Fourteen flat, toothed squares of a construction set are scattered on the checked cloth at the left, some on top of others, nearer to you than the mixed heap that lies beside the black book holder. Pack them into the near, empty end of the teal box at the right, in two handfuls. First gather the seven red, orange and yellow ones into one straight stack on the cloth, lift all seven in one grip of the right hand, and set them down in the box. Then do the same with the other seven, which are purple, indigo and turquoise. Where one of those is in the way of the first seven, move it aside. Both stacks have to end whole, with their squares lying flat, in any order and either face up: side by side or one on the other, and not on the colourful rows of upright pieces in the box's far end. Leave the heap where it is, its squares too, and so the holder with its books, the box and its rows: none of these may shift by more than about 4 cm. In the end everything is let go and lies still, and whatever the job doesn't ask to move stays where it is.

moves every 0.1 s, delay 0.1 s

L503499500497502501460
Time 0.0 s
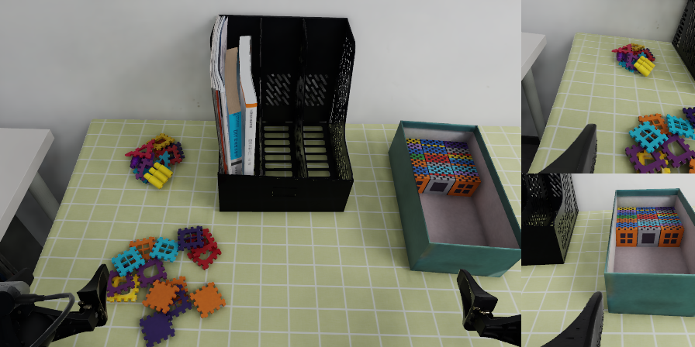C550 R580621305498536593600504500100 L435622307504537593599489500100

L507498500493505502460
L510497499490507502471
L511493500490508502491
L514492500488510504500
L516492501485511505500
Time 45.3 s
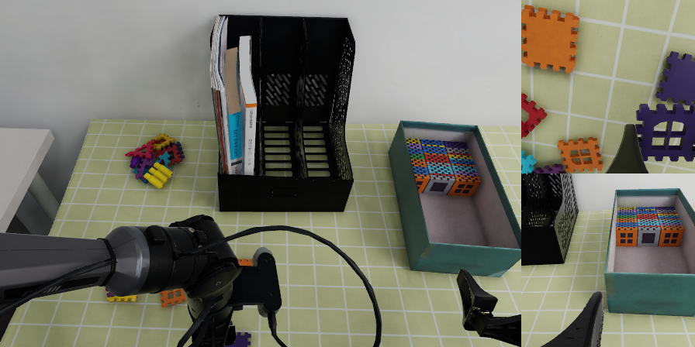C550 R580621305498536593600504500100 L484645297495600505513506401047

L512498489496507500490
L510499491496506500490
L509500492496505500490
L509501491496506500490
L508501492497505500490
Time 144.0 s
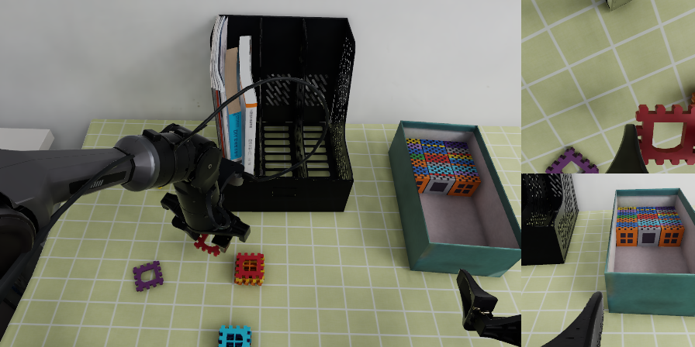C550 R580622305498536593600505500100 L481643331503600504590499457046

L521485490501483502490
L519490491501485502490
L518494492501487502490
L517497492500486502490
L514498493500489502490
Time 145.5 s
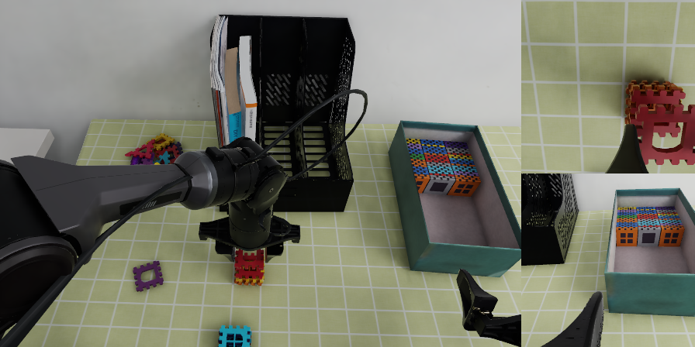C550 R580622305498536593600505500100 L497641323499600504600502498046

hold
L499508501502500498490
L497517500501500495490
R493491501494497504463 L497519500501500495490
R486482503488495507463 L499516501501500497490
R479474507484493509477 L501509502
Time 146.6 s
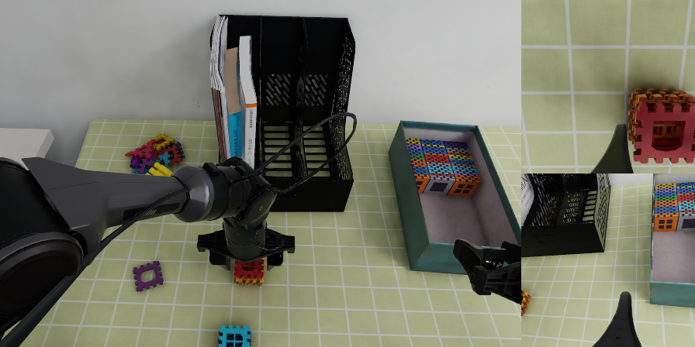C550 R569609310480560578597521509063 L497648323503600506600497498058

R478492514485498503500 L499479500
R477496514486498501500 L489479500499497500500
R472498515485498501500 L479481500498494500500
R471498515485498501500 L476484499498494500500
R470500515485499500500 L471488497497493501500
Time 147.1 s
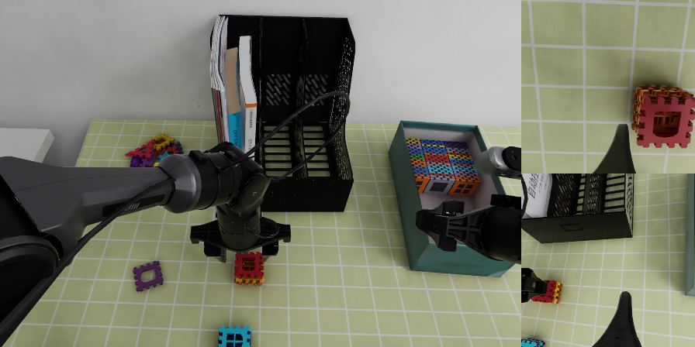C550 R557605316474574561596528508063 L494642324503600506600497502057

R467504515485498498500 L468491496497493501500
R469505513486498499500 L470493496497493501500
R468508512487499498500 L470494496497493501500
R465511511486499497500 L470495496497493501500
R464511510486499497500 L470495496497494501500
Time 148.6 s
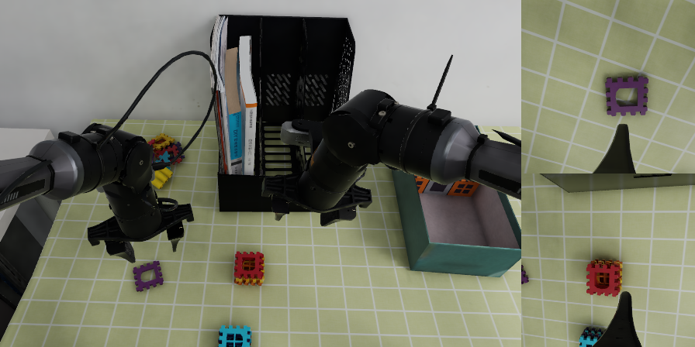C550 R515620328483597517598517501063 L459638324500600498595501530057

R471527490491501492500 L476501495498495500500
R475526490492501493500 L480501495498495500500
R480523490494500493500 L488502496498497500500
R485519490495500494500 L494502498
R488516491496501495500 L498503498
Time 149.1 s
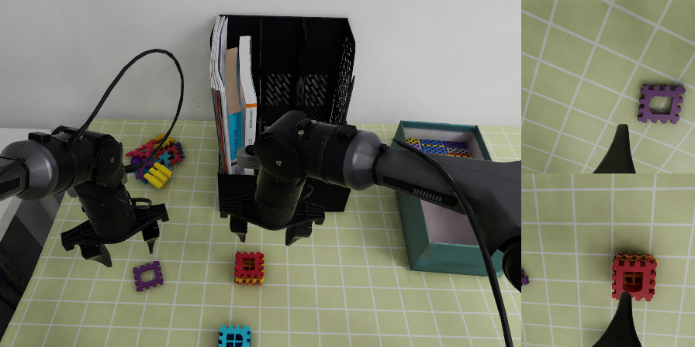C550 R501632325491599507600509499063 L449639323500600495593502538057

R491513493497501496500 L499503498
R493510494497501496500 L500503498
R495508495497500496500 L500503499
R497506495498500497500 L500503500
R500507496497500496500 L500502500
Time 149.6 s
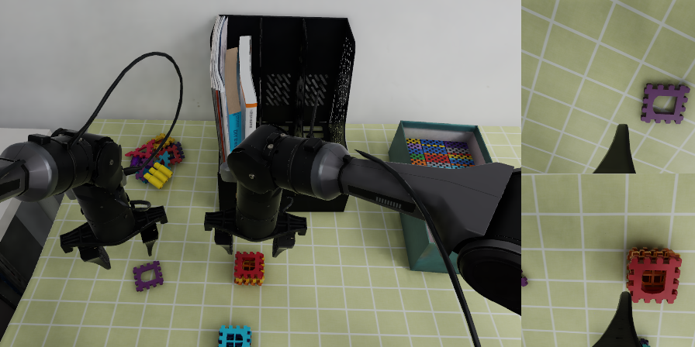C550 R497637323495600503600505499063 L449640322500600495593502538057

R501508497497501495500
R502508498497501495500
R503507497497500496500
R503504497498500497500
R503501498
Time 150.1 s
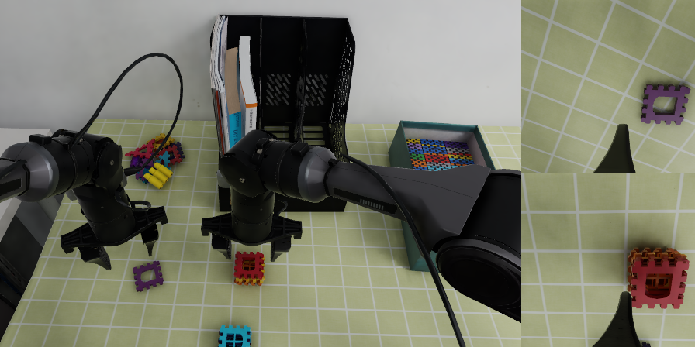C550 R496640323499600501600501499063 L449640322500600495593502538057

R502500498
R502499498
R503500498
R502500498
hold
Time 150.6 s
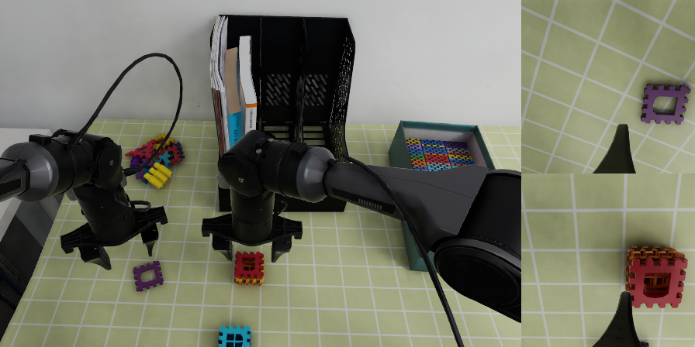C550 R497640323500600500600500499063 L449641322500600494593502538057

hold
hold
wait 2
R498509501500500499500
R495518503499500498500
R495524502
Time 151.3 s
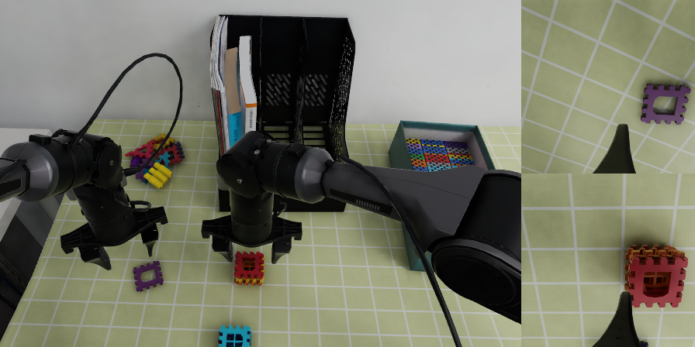C550 R497642322501600499600499499063 L449641322500600494593502538057

R497525502
R498521502
R499516502
R500515501
R500513501
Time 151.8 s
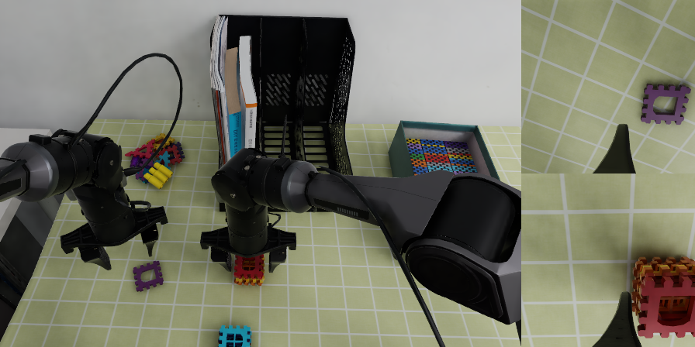C550 R496649322503600497600497499063 L449641322500600494593502538057

R501513501
R501512501
R501512500
R501512500
R501510500
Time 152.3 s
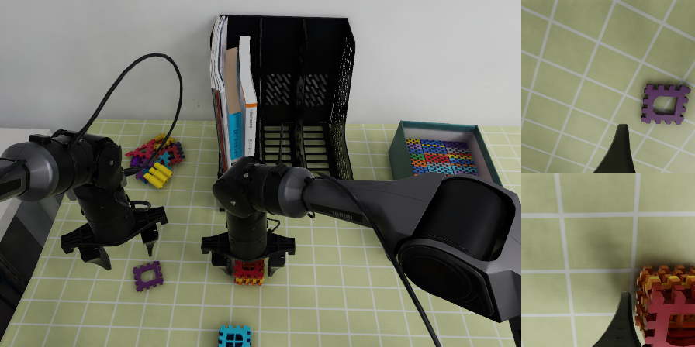C550 R496653322503600497600497499063 L449641322500600494593502538057

R501507500
R501505501
R501504501
R501503500
R502502500
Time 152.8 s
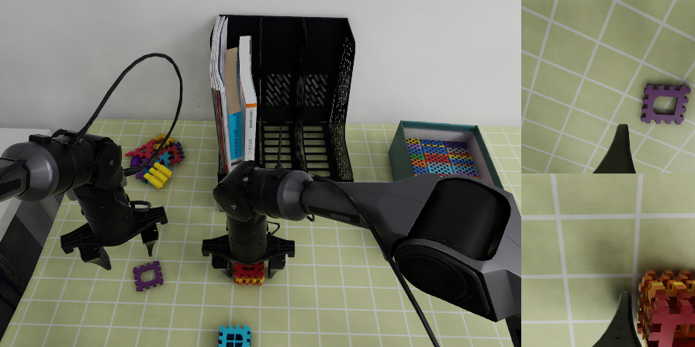C550 R496655322503600498600497499063 L449641322500600494593502538057

R501502500
hold
hold
R500500501500500500467
R501500501500500500467
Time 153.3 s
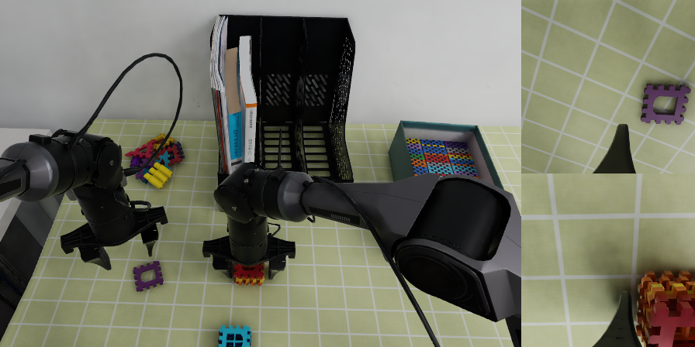C550 R496656322502600498600498499056 L449641322500600494593502538057

R501500500500500500481
R501500500500500500484
R501500500500500500484
R501500499500500500484
R501490499
R501480499
R504468494500507500490
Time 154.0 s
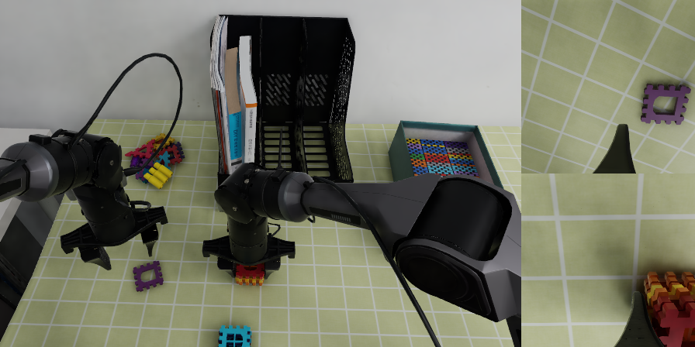C550 R496656322502600498600498499047 L449641322500600494593502538057

R506458489500513501490
R513455489501518501490
R521458489500520500490
R529464492500520500490
R534468496500520500490
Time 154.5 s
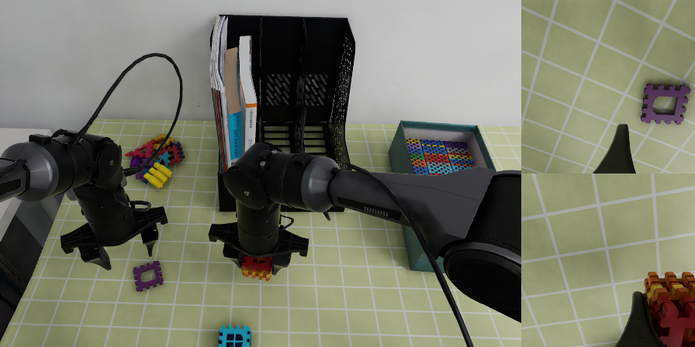C550 R500642319502600499598498480047 L449641322500600494593502538057

R539472502500521500490
R541475505500521500490
R542478507500521500490
R542480508500521501490
R543482509500521501490
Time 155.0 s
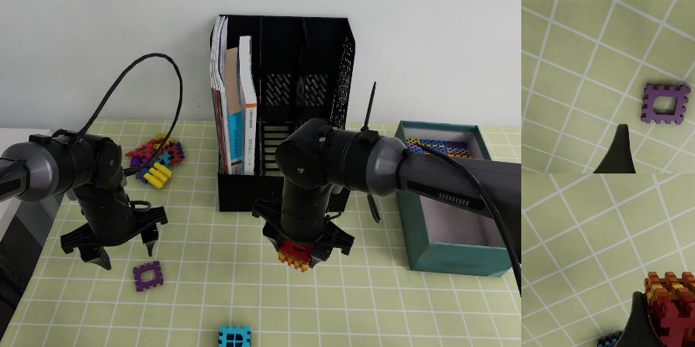C550 R515633320501600499588498453047 L449641322500600494593502538057

R543483510500520501490
R542485510500520501490
R542486510501520501490
R542488511501521501490
R542489512501521501490
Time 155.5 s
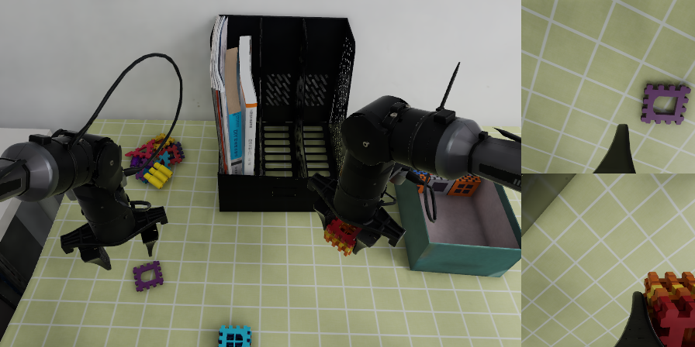C550 R531628324501600499574499433047 L449641322500600494593502538057

R541490514501521501490
R541490514501520502490
R541491515501520502490
R541492515501520501490
R540493516501520501490
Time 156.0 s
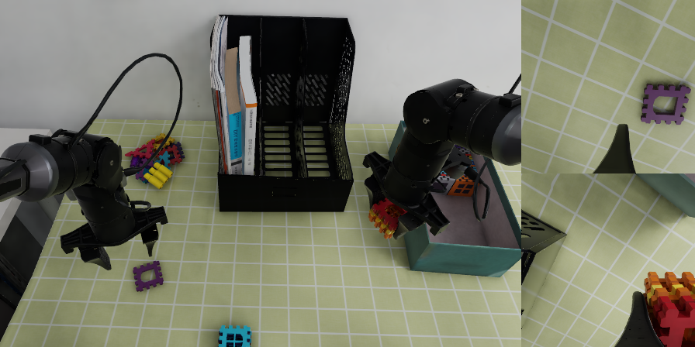C550 R550626331500600501549501413047 L449641322500600494593502538057

R539493517501520502490
R539493518502520502490
R538493521502520502490
R534494524502520502490
R530496524502518502490
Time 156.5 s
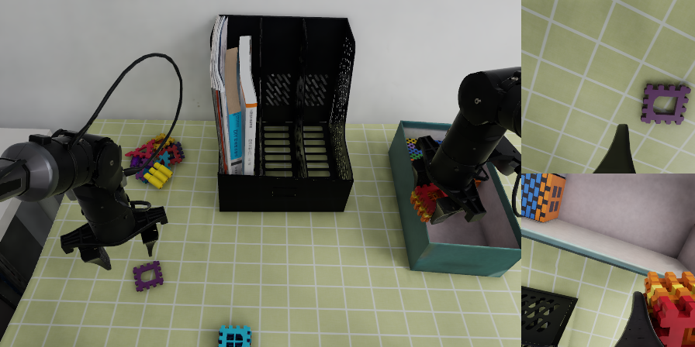C550 R568625339500600503523502403047 L449641322500600494593502538057

R522497519501514502490
R516498517501512502490
R512498517502511502490
R510498516502510502490
R508498514502508501490
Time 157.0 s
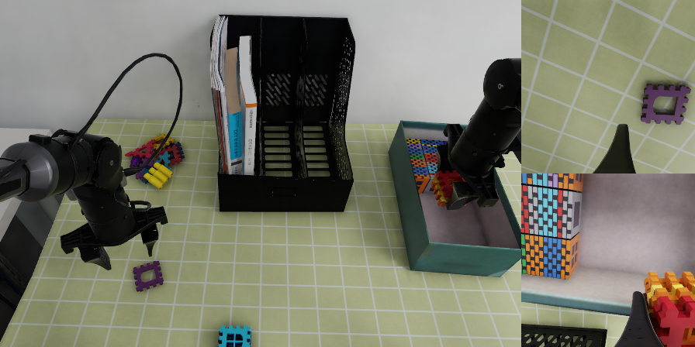C550 R577626345501600504505504400047 L449641322500600494593502538057

R506497513502506501490
R505497512502506502490
R505497511502505502490
R504497511502505501490
R502497512502505501490
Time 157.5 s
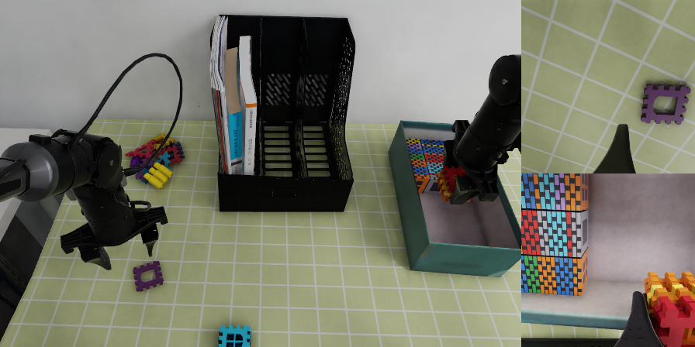C550 R579626348501600504498504400047 L449641322500600494593502538057

R501497512502505502490
R501497510502503501490
R500496507
R499496506
R499496506
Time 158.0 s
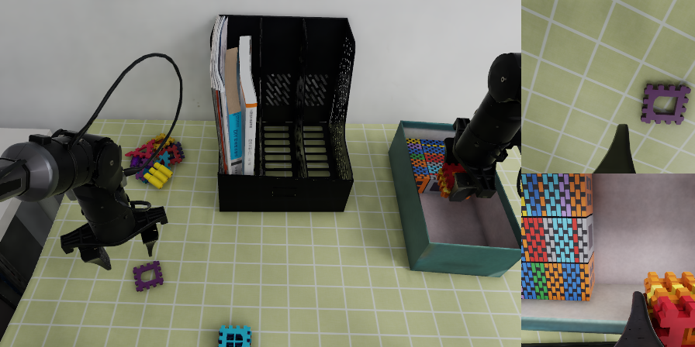C550 R580627350501600504495504400047 L449641322500600494593502538057

R499496506
R499497504
R499498502
hold
hold
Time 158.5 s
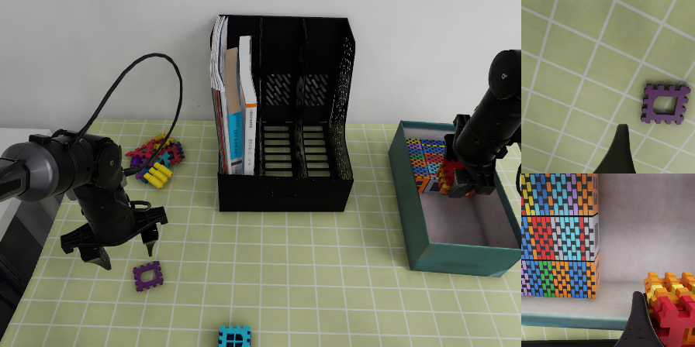C550 R580626351501600506494506400047 L449641322500600494593502538057

hold
hold
R501515500495500500490
R501530499490500500490
R500541498491500500490
R500544498495500500490
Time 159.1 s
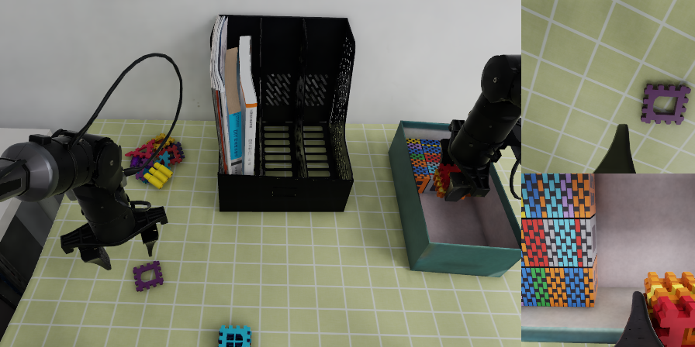C550 R580631352500600500494500400047 L449641322500600494593502538057

R500544499
R500546498
R500533497
R500519497
R500514498
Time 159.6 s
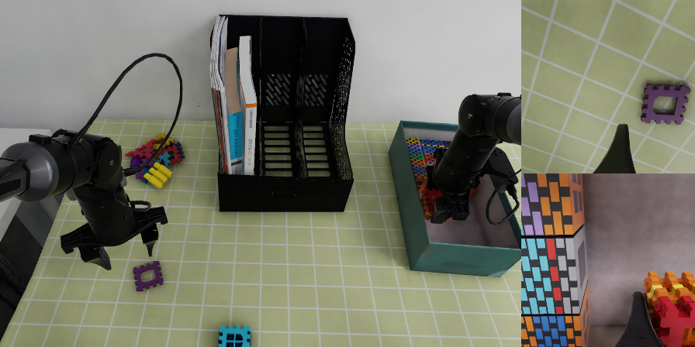C550 R580647352500600498493498400047 L449641322500600494593502538057

R500517496
R500518495
R500516495
R499511496 L511501499
R500508496 L522502498
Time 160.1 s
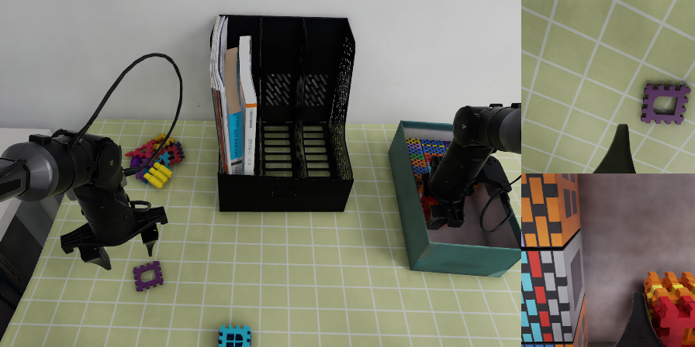C550 R580652352500600498493498400047 L449641322500600494593502538057

R500505495499500500517 L519505498
R499504495499500500517 L512508500
R500493495499500500511 L506505502
R500483495 L503503501
R500469495 L503501500
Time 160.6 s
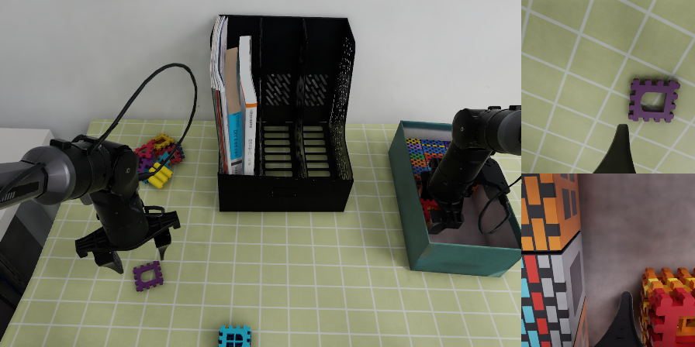C550 R580653352500600499493499400062 L453643322500600494593503538057

R500458497 L502501500
R500453497 L502500500
R500456496 L502500499
R500466495 L502500499
R500472495500500500500
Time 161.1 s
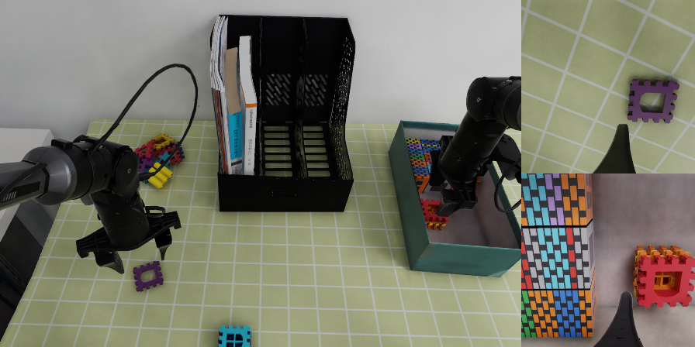C550 R580640353500600499493499400062 L453643322500600494593502538057

R500476495502500500500
R500478496503500500500
R500480496503500500500
R500483496503500500500
R500485497
